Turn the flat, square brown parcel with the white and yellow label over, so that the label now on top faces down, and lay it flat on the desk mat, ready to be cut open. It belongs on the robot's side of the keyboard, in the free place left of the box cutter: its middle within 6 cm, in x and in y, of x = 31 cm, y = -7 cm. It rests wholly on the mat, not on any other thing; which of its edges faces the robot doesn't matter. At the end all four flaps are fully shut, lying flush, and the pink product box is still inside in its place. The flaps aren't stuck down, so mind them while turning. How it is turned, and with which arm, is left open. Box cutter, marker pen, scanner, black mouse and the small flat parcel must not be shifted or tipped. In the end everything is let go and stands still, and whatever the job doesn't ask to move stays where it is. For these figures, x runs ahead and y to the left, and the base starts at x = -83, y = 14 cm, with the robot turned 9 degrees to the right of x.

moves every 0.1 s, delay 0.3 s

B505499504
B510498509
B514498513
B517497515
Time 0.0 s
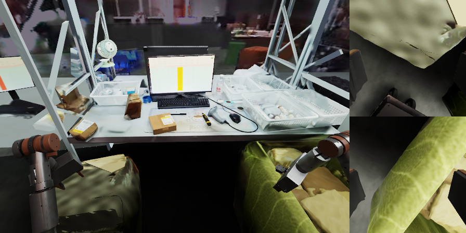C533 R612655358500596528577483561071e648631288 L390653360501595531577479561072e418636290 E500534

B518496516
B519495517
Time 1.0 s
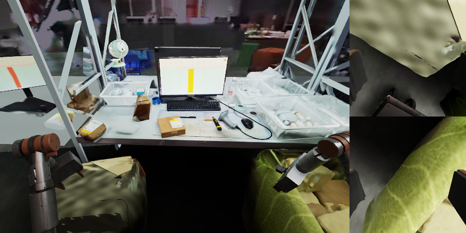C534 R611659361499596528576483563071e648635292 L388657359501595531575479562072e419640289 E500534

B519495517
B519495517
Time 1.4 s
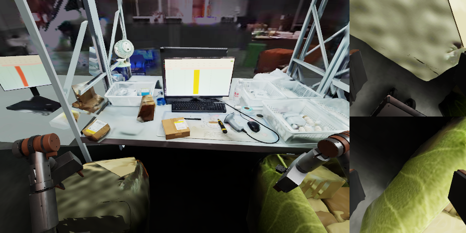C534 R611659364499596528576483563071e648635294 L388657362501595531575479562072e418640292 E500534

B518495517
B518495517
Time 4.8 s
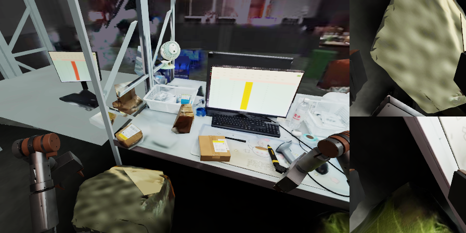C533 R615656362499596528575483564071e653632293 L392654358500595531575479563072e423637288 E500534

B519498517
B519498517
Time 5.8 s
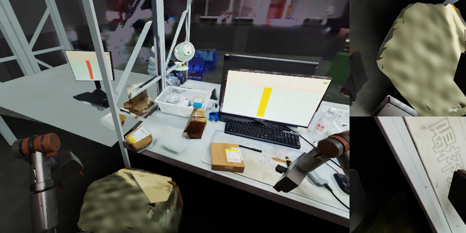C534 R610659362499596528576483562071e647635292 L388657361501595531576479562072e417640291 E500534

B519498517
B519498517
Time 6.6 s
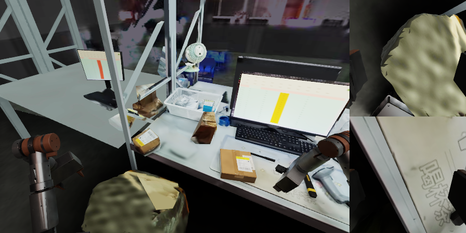C534 R611660358499596528577483562071e647636288 L388658359501595531576479561072e417641289 E500534

hold
hold
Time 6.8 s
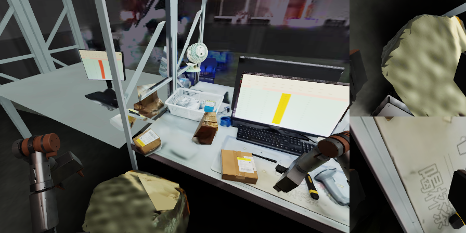C534 R611660357500596528577483562071e647636287 L388658359501595531576479561072e417641289 E500534

R501499505500502501500e497500502
R502497517501507502500e490501508
R503495532503514504500e480501515
R504493544503520506500e470501523
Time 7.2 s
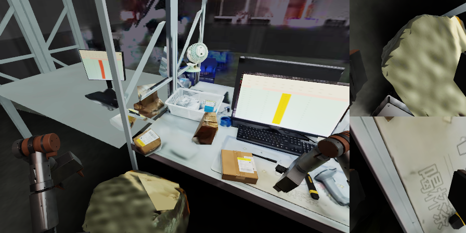C534 R612660359500596528579483559071e646636288 L389658359501595531576479561072e417641289 E500534

R503493549501523508500e463497529
R499494552500525509500e456493534
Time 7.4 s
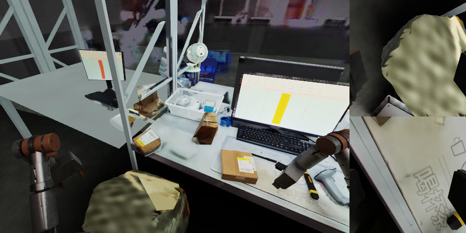C534 R613659364500596529584484552071e643637290 L389658359501595531576479561072e417641289 E500534

R494496551499526509500e449488537
R486498545497524508500e447482536
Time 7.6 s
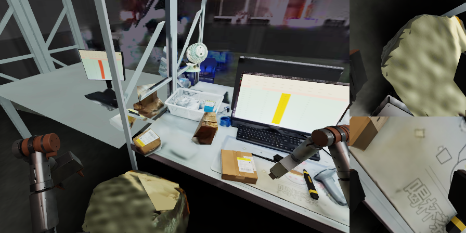C534 R614658378501595530594489531071e633636298 L389658359501595531576479561072e417641289 E500534

R477500539494521507500e444476536
R467499532492517506500e445470534
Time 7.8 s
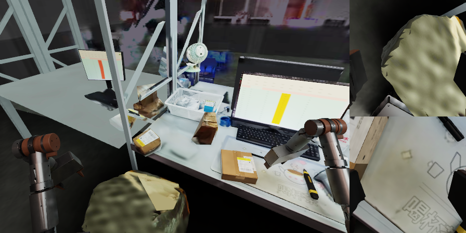C534 R614658386501596529598494516071e625634304 L389658359501595531576479561072e417641289 E500534

R460499524492513505500e448467529
R458496517492509502500e452466523
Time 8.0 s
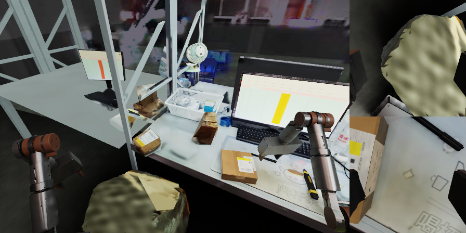C534 R610658394501597524600499499071e613629311 L388658359501595531576479561072e417641289 E500534

R457494511493506501500e458467518
R461492507494504500500e465471513
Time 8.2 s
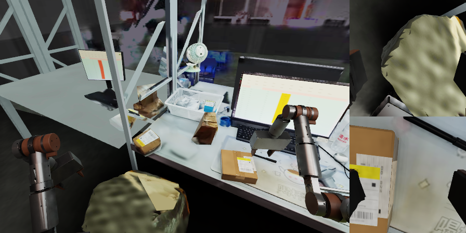C534 R600658401500599516599502487071e599620319 L388658359501595531576479561072e417641289 E500534

R469493503496501500500e474477509
R481494502498500500500e485487504
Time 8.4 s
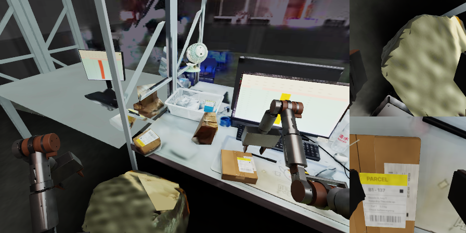C534 R593658402501599512599501483071e593615322 L388658359501595531576479561072e417641289 E500534

R493498501e495494502
hold
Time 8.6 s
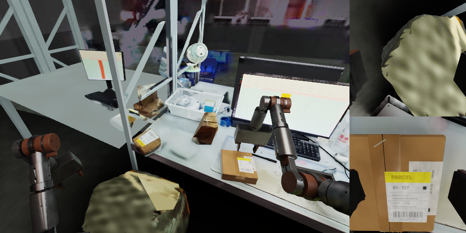C534 R586656403501600509598501482071e587611324 L388658359501595531576479561072e417641289 E500534

hold
hold
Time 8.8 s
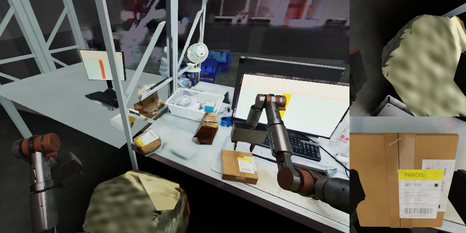C534 R585656403501600508598500482071e585609324 L388658359501595531576479561072e417641289 E500534

hold
R502502505501500500500
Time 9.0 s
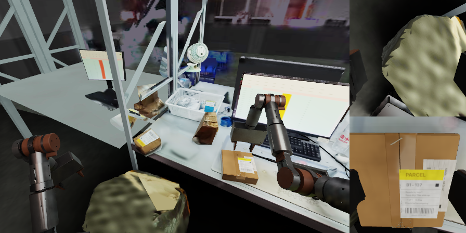C534 R585656404501600508598500482071e585608324 L389658359501595531576479561072e417641289 E500534

R504505510502500500500
R504506511502500499500
R503503507
R503503507502500500500
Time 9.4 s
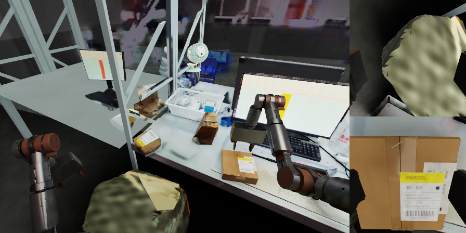C534 R585657406501599510598500482071e586608325 L389658359501595531576479561072e417641289 E500534

R504505511
R505506511502500499500
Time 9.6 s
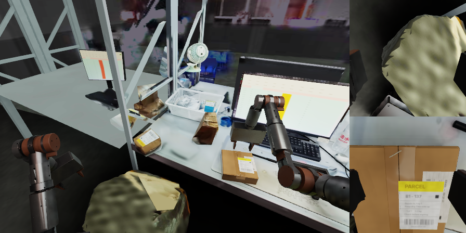C534 R586658407502599510598500482071e586608325 L389658359501595531576479561072e417641289 E500534

R503504507
R503504507502500500500
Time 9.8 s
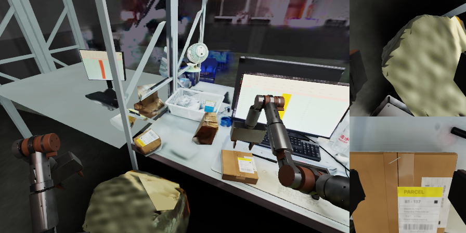C534 R587659409502599512598500482071e586607326 L389658359501595531576479561072e417641289 E500534

R504505511
R505506511502500500500
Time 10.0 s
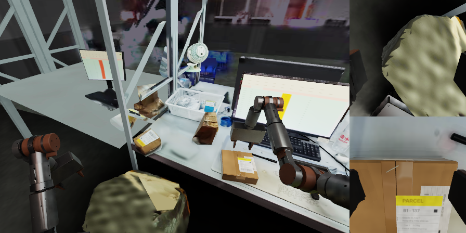C534 R587660411503599514598500482071e587607326 L389658359501595531576479561072e417641289 E500534

R503504507
R503505507502500499500
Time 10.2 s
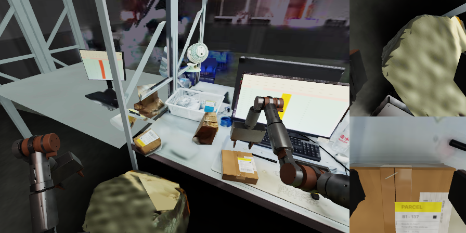C534 R588661414503599516598500482071e588606327 L389658359501595531576479561072e417641289 E500534

R504506510
R505507510502500500500
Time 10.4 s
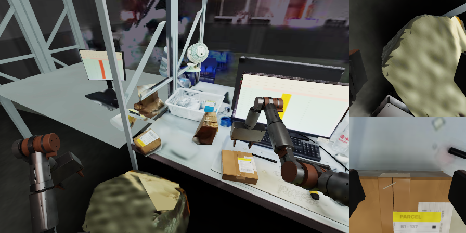C534 R589662415503599517598500482071e588605327 L389658359501595531576479561072e417641289 E500534

R503504507
R502507505501500500500
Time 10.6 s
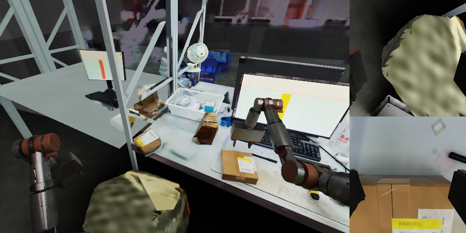C534 R590664418503598519598500482071e589604328 L389658359501595531576479561072e417641289 E500534

R503509507502500499500
R503511507502500499500
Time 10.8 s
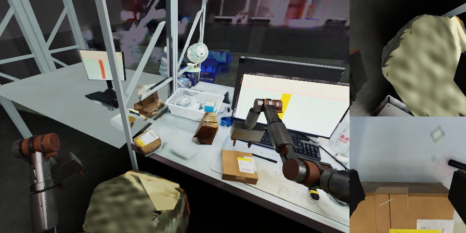C534 R590664419503598520598500482071e590604328 L389658359501595531576479561072e417641289 E500534

R502507503
R501508500501501500500
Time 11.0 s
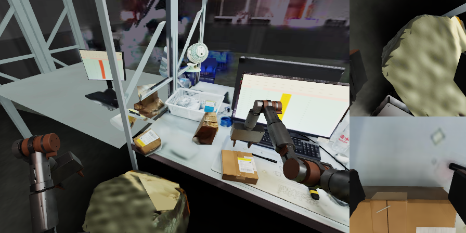C534 R591666421504598522598500482071e590604328 L389658359501595531576479561072e417641289 E500534

R500513501
R500515500501500500500
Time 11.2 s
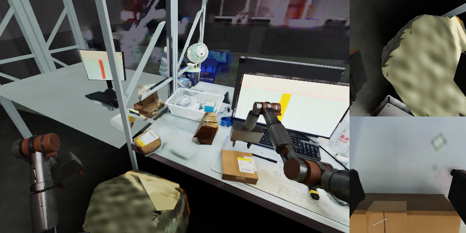C534 R591668422504597522598500482071e591604328 L389658359501595531576479561072e417641289 E500534

R500509499
R499508494
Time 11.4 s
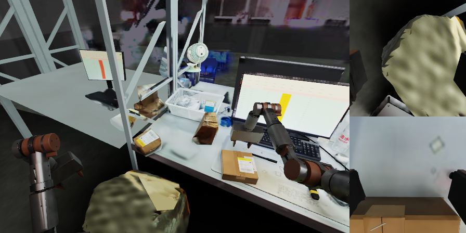C534 R592671422504597524598500481071e591605328 L389658359501595531576479561072e417641289 E500534

R498509491501500500500
R498509491
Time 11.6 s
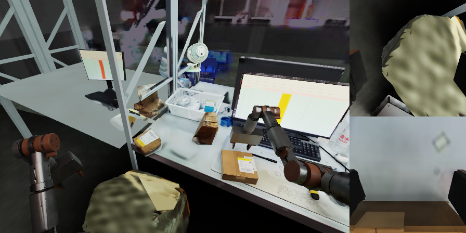C534 R592673422504597524598500481071e591606327 L389658359501595531576479561072e417641289 E500534

R500505489500502500500
R501502486499505500500
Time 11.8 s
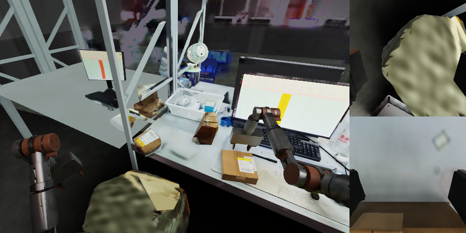C534 R592674420504597525598501480071e590610325 L389658359501595531576479561072e417641289 E500534

R502501486499506500500
R502501489499504500500
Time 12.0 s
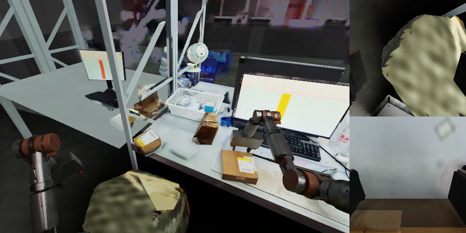C534 R592675418505597525598501478071e589613323 L389658359501595531576479561072e417641289 E500534

R501502489499504500500
R501501487499505500500
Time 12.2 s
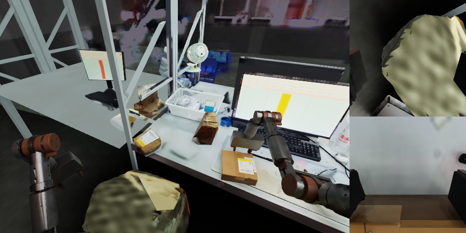C534 R592675415506597524597500475071e589615321 L389658359501595531576479561072e417641289 E500534

R500501486499505500500
R500501489500504500500
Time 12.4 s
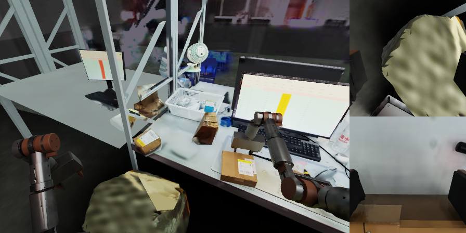C534 R592675413506597523596500472071e588617320 L389658359501595531576479561072e417641289 E500534

R500501488499505500500
R500501486499506501500
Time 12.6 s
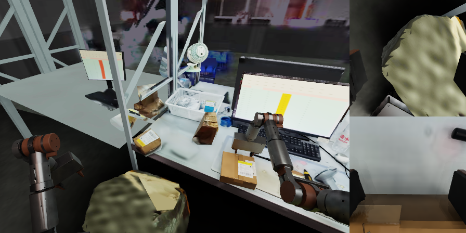C534 R593675410507597522595500468071e587619318 L389658359501595531576479561072e417641289 E500534

R500501486499505501500
R500501488499504500500
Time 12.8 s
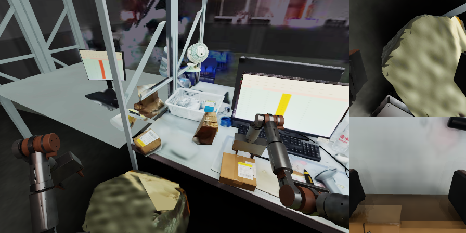C534 R593675408508597521594500465071e586621316 L389658359501595531576479561072e417641289 E500534

R499501489500504500500
R498501487499505500500
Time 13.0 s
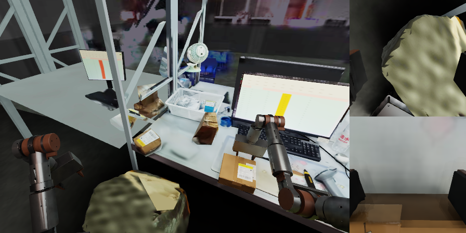C534 R593675404508598520592500460071e585623315 L389658359501595531576479561072e417641289 E500534

R498500486499506501500
R499500489500505501500
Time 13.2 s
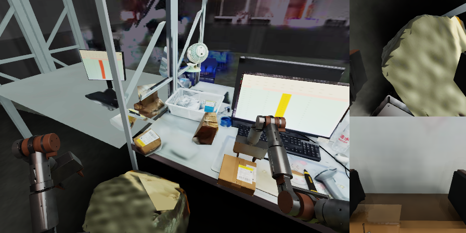C534 R593675402509598520590500457071e584624313 L388658359501595531576479561072e417641289 E500534

R501477497
R502453503
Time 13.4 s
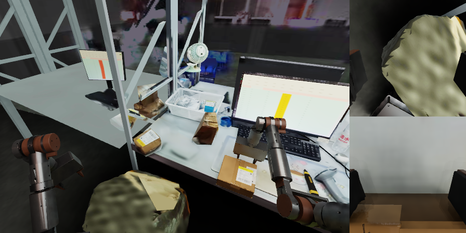C534 R592675399509598519588500453071e583626311 L388658359501595531576479561072e417641289 E500534

R493455490502495493500
R485467473503491486500
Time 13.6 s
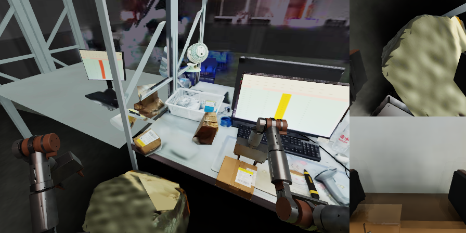C534 R593669397509598517588500452071e583624313 L389658359501595531576479561072e418641289 E500534

R480474466503490485500
R480474465503490485500
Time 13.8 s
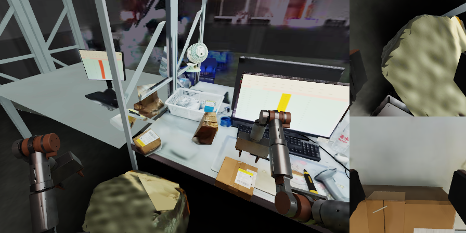C534 R591659395516597520589495456071e580625311 L389658359501595531576479561072e417641289 E500534

R481475466503490485500
R480473466503490484500
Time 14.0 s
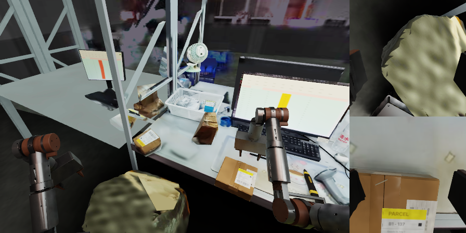C534 R587653387525594523591485462071e578628307 L388658359501595531576479561072e417641289 E500534

R480473467503490485500
R481473466503489485500e502507490
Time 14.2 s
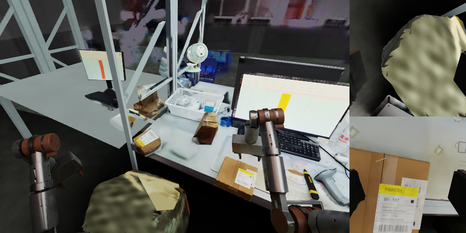C534 R583647379535590528591474469071e576631303 L389658359501595531576479561072e417641289 E500534

R481473466503489485500e501505492
R480472467503490484500
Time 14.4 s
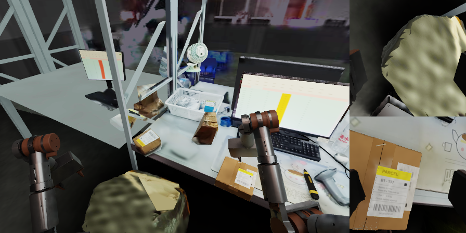C534 R580643374541586531590467473071e576632300 L389658359501595531576479561072e417641289 E500534

R488484481502494491500
R496496497
